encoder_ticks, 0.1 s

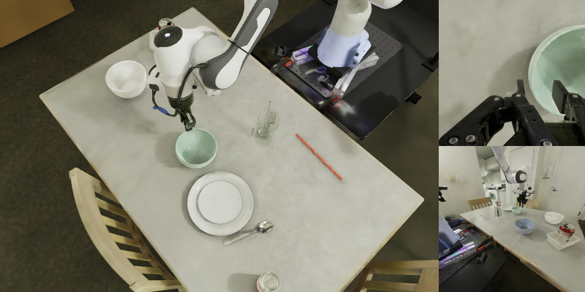R joints -9 34 -1 -102 7 137 -2, 654 -95 115, 1 7 -100, 25 97 7, 36. Camera 933 394 994, -31 -36 -88, -76 65 0
1951,2431,2035,886,2132,3601,2026,36

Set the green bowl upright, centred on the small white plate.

1947,2473,2040,889,2140,3640,2019,36
